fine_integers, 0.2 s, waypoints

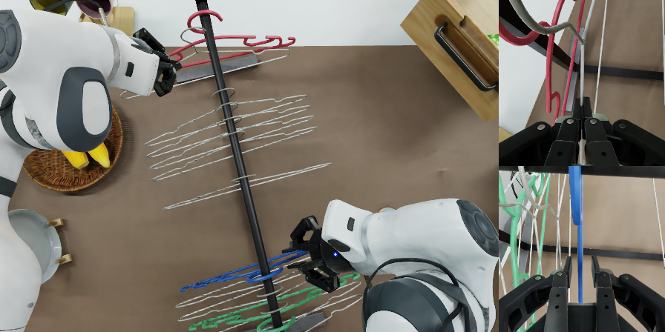R 388 -78 221, -19 55 -81, 96 30 -2, 29. L 784 157 249, 34 -36 -87, -91 -35 -22, 3. Camera 467 2 874, 16 0 -99, -2 -100 0
38808,-7810,22108,-15443,-20772,-4686,2851,78419,15658,24919,23854,-17391,7731,328

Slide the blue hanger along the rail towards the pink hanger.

38798,-7740,22483,-15349,-20814,-5041,2829,78419,15658,24919,23846,-17391,7717,39
